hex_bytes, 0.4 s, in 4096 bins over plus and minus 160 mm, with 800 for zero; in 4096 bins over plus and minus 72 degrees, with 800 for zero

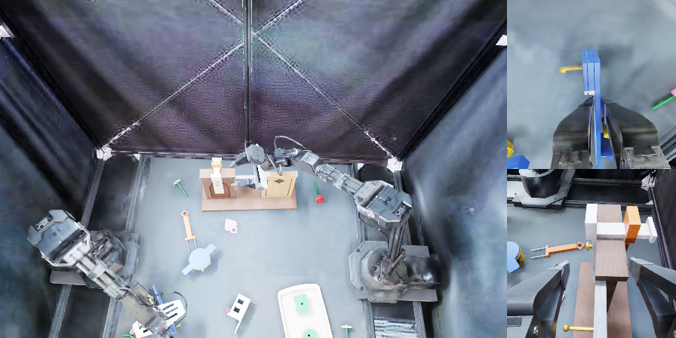R -57 1047 495, -92 39 -10, -11 0 99, 60. L -270 1218 71, 0 100 2, -88 1 -47, 4. Camera 1267, 1 90 44, 100 -1 0

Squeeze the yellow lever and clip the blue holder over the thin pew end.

A2F43F79D9AB7A36EC0826B34B25AB9A2707B07FFF
